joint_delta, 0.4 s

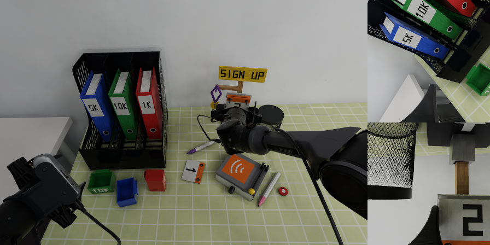R joints 36 123 -78 -92 45 -61, 506 -126 111, 86 -25 -44, 26 97 -6, 71. L joints -8 38 -24 9 25 45, 232 285 210, 84 -2 -54, -47 -52 -71, 69. Camera 23 24 591, 67 4 -74, 0 -100 -5

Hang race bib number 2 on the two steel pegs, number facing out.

R495502497498492493494 L500500500500500500499
